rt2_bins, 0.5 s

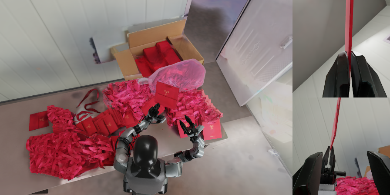R 276 -193 301, 66 61 44, 75 -60 -28, 50. L 360 -42 307, 30 -31 90, 76 -49 -42, 3. Camera -105 12 1186, 50 3 -87, 9 -100 2

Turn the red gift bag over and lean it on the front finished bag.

0 135 144 141 145 117 137 118 120 125 134 100 125 141 255
